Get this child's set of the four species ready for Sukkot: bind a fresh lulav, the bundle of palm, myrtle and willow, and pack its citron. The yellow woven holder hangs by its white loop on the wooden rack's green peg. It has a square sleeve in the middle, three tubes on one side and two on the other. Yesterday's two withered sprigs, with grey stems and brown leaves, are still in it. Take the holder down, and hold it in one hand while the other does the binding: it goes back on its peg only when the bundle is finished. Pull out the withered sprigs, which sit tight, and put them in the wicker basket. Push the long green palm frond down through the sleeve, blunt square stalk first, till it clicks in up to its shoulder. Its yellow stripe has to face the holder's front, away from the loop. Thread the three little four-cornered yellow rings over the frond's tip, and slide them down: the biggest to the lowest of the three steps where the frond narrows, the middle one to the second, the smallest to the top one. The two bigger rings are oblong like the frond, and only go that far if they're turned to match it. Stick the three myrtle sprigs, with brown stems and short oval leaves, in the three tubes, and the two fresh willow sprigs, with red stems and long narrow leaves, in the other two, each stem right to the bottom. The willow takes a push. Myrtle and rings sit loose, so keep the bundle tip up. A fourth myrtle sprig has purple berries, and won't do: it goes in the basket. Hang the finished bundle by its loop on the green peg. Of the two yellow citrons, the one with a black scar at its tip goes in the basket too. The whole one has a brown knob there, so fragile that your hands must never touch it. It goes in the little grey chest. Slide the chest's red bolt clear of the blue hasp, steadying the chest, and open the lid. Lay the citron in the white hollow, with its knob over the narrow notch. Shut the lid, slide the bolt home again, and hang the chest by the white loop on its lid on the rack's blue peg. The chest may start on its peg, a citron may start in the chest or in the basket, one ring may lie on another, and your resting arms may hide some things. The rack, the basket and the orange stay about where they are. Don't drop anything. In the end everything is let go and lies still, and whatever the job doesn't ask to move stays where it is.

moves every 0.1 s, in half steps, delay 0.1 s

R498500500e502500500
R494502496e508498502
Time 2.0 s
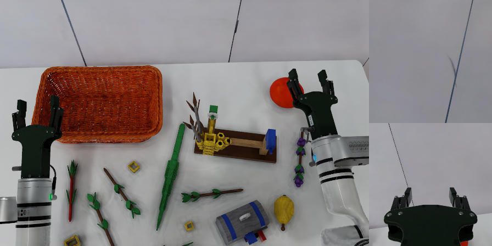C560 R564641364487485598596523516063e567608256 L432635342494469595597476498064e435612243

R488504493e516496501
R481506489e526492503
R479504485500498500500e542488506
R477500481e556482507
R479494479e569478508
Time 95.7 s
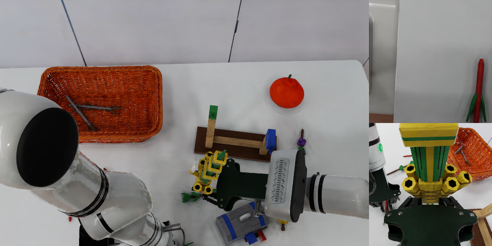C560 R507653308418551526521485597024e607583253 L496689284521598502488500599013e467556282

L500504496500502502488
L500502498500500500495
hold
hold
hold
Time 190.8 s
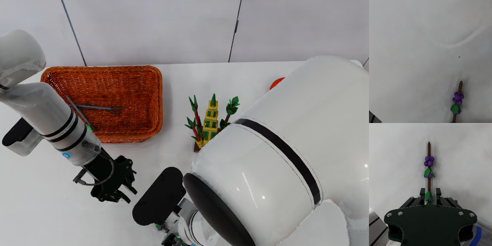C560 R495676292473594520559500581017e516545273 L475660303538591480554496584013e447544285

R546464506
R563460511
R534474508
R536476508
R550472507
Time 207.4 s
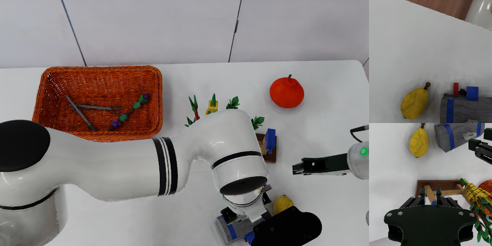C560 R557656316466590526406467490017e593532274 L532667297520598509411521459032e465573278

hold
hold
hold
hold
L500512500
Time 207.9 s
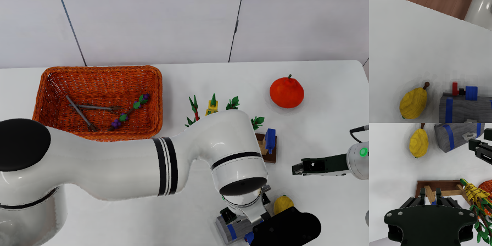C560 R557656316466590526406467490017e593532274 L532667297519598509411521459032e465573278

L500522502500502502500
L498526500
L502520496
L502518496
L502516500e508492500
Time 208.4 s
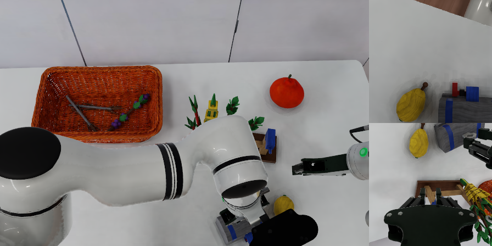C560 R557656316466590526406467490017e593532274 L532671298519598509411521460032e467575277

L502516500e510490499
L506510502
L502512502
L502508498500500500467
L500504498500500500467
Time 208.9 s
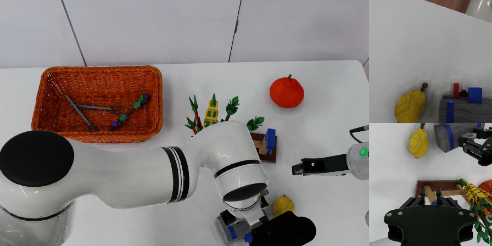C560 R557656316466590526406467490017e593532274 L532674298519598509411521460028e469574277

L500502498500500500478
L500502498500500500478
L500502498500500500478
hold
hold
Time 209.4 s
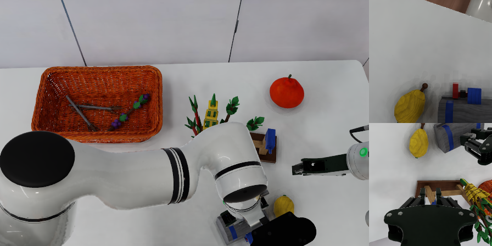C560 R557656316466590526406467490017e593532274 L532674298519598509411521460023e469574276

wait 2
R487502479500496500500 L503482510500502498490
R474504457500494498500 L505464520498506496490
R469504448498496498500 L506454544497510490490
R475504453498496498500 L503458562497512486490
R478504461 L501466564497508486490
R476506465500496498500 L477476549495504490490
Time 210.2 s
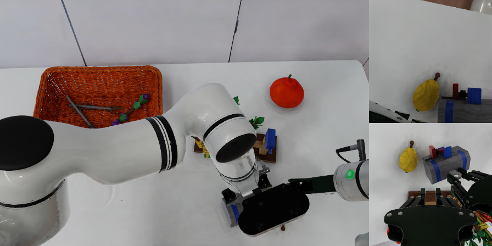C560 R549657306465591524406468486017e596533273 L534666307527596505409527469023e466571279

R474508465500496496500 L452482539496504494490
R470510464500496496500 L434482544496504496490
R481506477 L460486530e471486512
R479508481498496500500 L455496516
R471510484 L442498509500498502490
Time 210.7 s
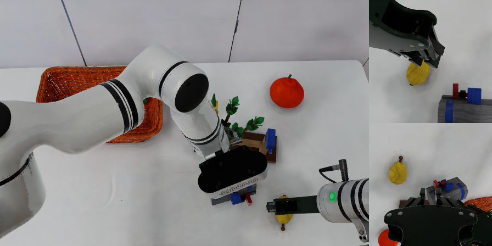C560 R543659298466591523406470483017e597537273 L524662315531595501409530472023e458570282

R459512474500496498500 L421502516
R475510479 L443500513
R471512486500496498500 L446508499500498506490
R464514492502496498500 L439516485502500508490
R451516487500494500500 L427520484505500510490
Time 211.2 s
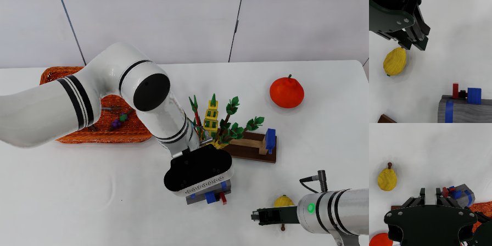C560 R536661295468592522406471481017e595542276 L510663315528596502408527472023e446569283

R467510490 L450512495504498506490
R460514500502496498500 L467520484506498508490
R444522507504496496500 L472534465509500510490
R452516501 L480526471504502508490
R452518501502496500500 L492524496
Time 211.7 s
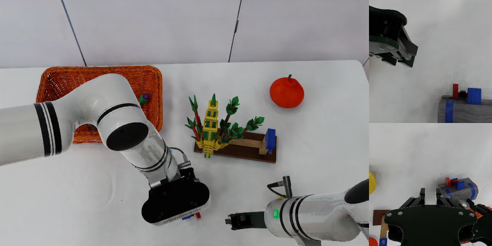C560 R526665294468592522406473478017e588549282 L499669309521598506407521472023e437570283

R447524511504496498500 L498532502
R454516502 L498528496
R462516500 L502510496
R464520506502498498500
R460520506
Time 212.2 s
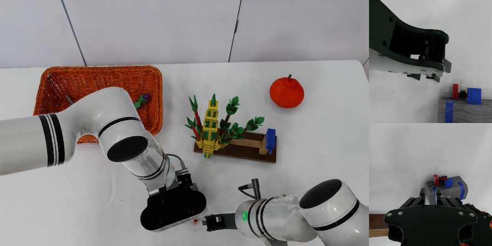C560 R516669295468592523407474474017e578555286 L498674308519598506406520472023e437572282

R470514502
R484516503
R492518502500498498500
R496518500
R496516500
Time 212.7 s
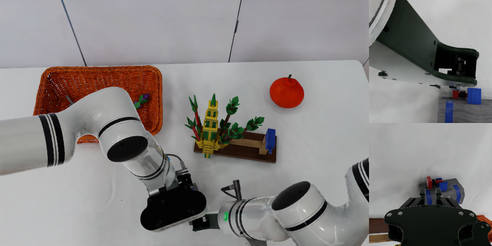C560 R509674296469592523407476473017e571559288 L498674308519598506406520472023e437572282

R496516500
R498516500
R498516500
R500510500
R500504500
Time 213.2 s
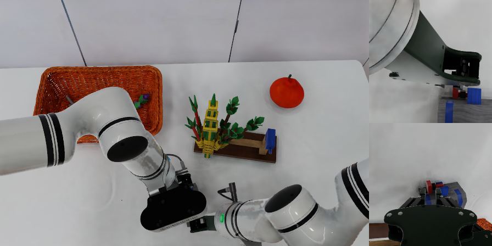C560 R508678296469592523407476473017e570562287 L498674308519598506406520472023e437572282

hold
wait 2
R500516500
R496532500502500500500
R494532498
R494526498
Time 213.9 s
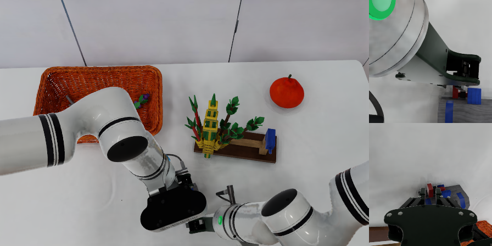C560 R508681296469592523407476472017e569566287 L498674308519598506406520472023e437572282

R494520502
R494520502
R496512500
R500504500
hold
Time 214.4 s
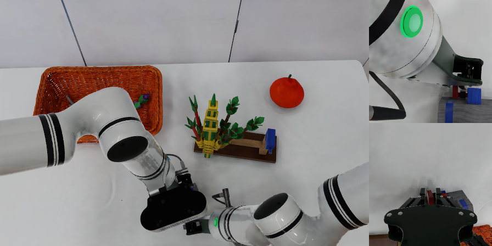C560 R507686297469592523407476473017e567569286 L498674308519598506406520472023e437572282

hold
R510500503
R518500507
R520500507
R518500507
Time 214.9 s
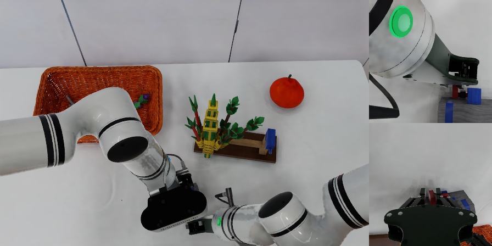C560 R508686297469592523407476472017e569569286 L498674308520598507406521472023e437572282

R518500507
R518500507
R518500507
R518500507
R514500505
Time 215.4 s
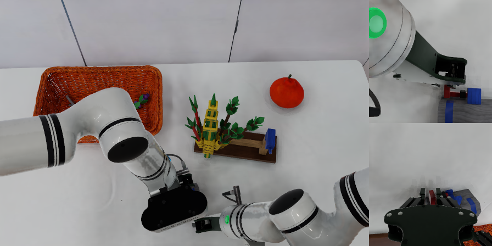C560 R512686298469592523407476472018e571568286 L498674308520598507406521472023e437573282

R508500504
R504500504
R504500504
R504500504
R504500502
R504500502
R504500502
R504500502
R502502502
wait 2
R506480498 L500500500500500500514
R510460491 L500500500500500500511
R524444497496504498500 L500476500500500502509
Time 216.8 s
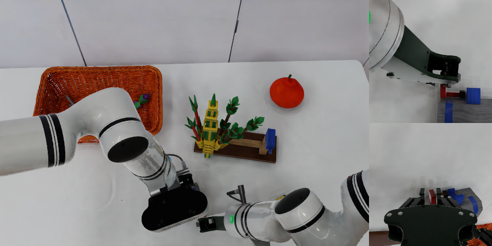C560 R514684298470592523407477472018e572565286 L498674308520598506406521472028e436572282

R528434500488506499500 L506450502
R545444514482512495500 L502438504501500490500
R551456521478516495500 L490442505501498482500
R527468521486510499500 L486462507499496486500
R519466521486510499500 L480482507499494480490
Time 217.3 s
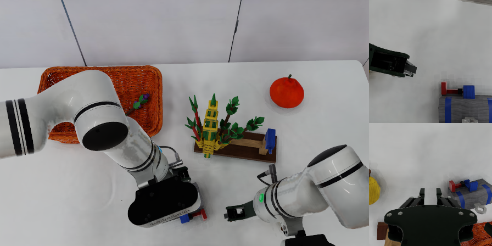C560 R528673299478597513403480485018e567544287 L496664308525597506408525471032e429568282

R537470510476512495500 L480492501498492468490
R509470522488506499500 L474498503499490476493
R504474502482502499500 L476498503499490476500
R540478498474512493500 L480496501500492468500
R530482502482502495500 L476502501499490476500
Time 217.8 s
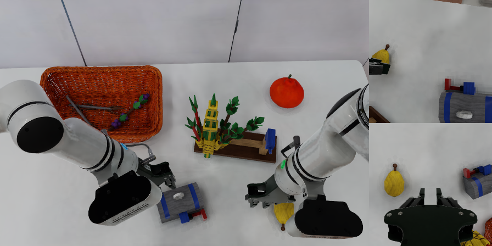C560 R539667304484599500401484502018e543536285 L491662308545589507416545468023e413572274

R526484493478504497500 L480504495499492474500
R546480498474514493500 L486502495502494466500
R536486498482506495500 L480510495499490478500
R524492491482504497500 L501522478507494478500
R528488492480510497500 L518528465518500471500
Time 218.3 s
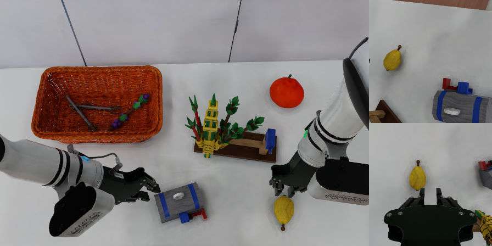C560 R550662306489598486401490512018e542541286 L486664307562578511429562466023e402581259

R522492493488504497500 L523542447517500477500
R503500486494500500500 L532534460515500485500
R493500488 L532524468514502491500
R493500490 L525520477512500493500
R493500490 L519512485508500496500
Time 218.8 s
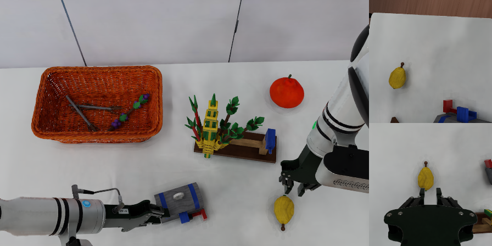C560 R554661307490598481401493515018e544544287 L491673297572567519437575479023e401594243

R493500490 L520510495
R494500492 L518508505504500498500
R496500494 L516508505
R498500496 L516506505
L516506507
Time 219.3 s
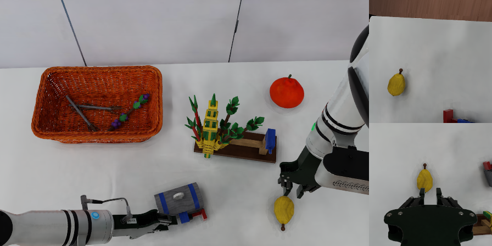C560 R553661306490598480401493515018e544544287 L494676295573565520438576481023e404598240

L514506505504500498500
L514506505
L510504505
L508498508
L504496508
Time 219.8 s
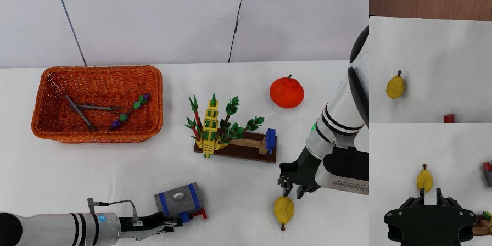C560 R553661306490597480401493515018e544544287 L497679294574565520438576482023e406600240

L502496508
L502496508
L504494508
L502496504
hold
hold
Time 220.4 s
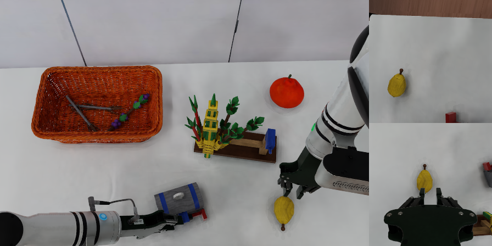C560 R553661305490597480401493515018e544544287 L497678295574564521438577482023e407600240

hold
L514510505500496500500
L528520508500494500500
L532520506498494500500
L526514507496492498500
L512500507488486495500
L504490504480482493500
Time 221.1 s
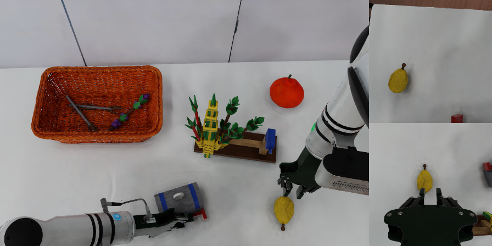C560 R553661305490597480401493515018e544544287 L502681297573564524440577478023e411603242

L498482506476480493500
L494482508474478493500
L493482510475476491500
L492484508475476491500
L492484508473476491500
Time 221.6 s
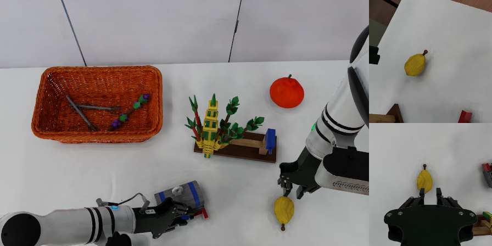C560 R553661305490597480401493515018e544544287 L503677299573563525456572446023e408600245

L491484511474478493500
L491484513474478493500e487476525
L491486513474478495500
L491484517474476493500
L489482521476476493500
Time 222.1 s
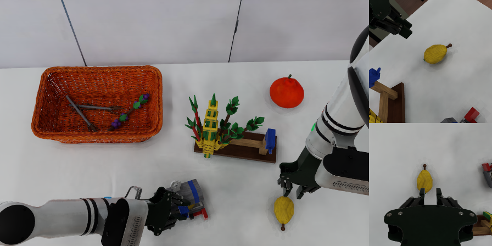C560 R553661305490597480401493515018e544544287 L502673301573564524475558423023e406596248

L489484521473476491495
L489484521473478491495
L487488521472476492495
L487488523472476492500
L487490527473474491500
